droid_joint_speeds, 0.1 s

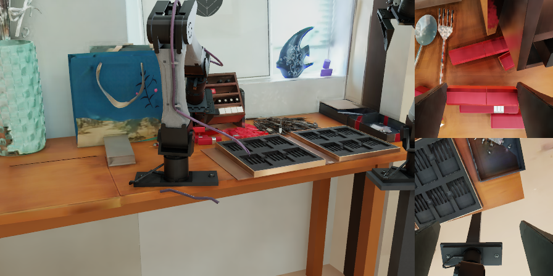R joints -12 85 110 -87 -6 -9, 273 -354 304, 48 0 -87, -2 -100 -1, 87. L joints -13 80 41 -12 -13 -14, 329 267 56, 65 8 -76, 11 -99 -2, 73. Camera -1015 268 444, 95 -3 -31, -4 -100 0

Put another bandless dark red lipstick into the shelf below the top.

[0.00, 0.00, 0.00, 0.00, 0.00, 0.00, 0.00, -0.14, -0.40, -0.25, -0.31, -0.27, -0.31, 0.31]
